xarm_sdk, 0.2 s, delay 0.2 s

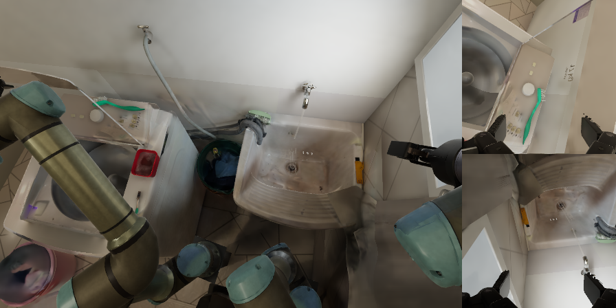R 387 -264 1038, 46 3 -89, -1 100 3, 87. L 245 735 1028, 41 45 -79, 70 40 59, 87. Camera 98 -8 1525, 34 22 -92, 33 -94 -10
right.set_servo_cartesian([386.9, -264.0, 1037.8, 178.2, 27.5, 179.7])
right.set_gripper_position(844)
left.set_servo_cartesian([244.7, 735.0, 1028.1, 143.5, -8.8, 126.3])
left.set_gripper_position(846)

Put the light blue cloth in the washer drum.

right.set_servo_cartesian([386.7, -263.7, 1037.9, 178.3, 27.5, 179.7])
right.set_gripper_position(850)
left.set_servo_cartesian([247.4, 616.3, 953.0, 154.2, -1.9, 129.9])
left.set_gripper_position(850)
